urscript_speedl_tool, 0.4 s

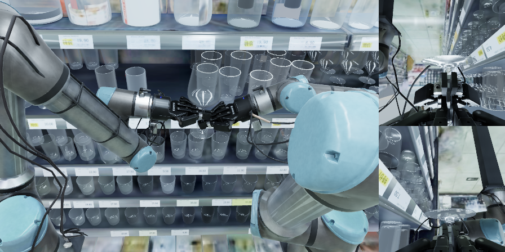R 52 510 651, -90 43 -3, 3 0 -100, 8. L 61 473 652, 98 18 3, -3 0 100, 9. Camera 557, 1 62 78, 100 -2 0

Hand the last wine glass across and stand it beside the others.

speedl(in_tool([0.001, 0.000, -0.001, 0.00, 0.00, 0.00]), a=5) # right
rq_move(163) # right
speedl(in_tool([0.001, 0.000, 0.000, 0.00, 0.00, 0.00]), a=5) # left
rq_move(255) # left
